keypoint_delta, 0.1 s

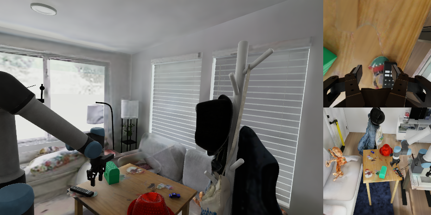R -341 527 932, -1 100 0, -32 0 -95, 54. Camera 608, 0 10 100, 100 -5 0

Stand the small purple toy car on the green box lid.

R613488501493500506505500493
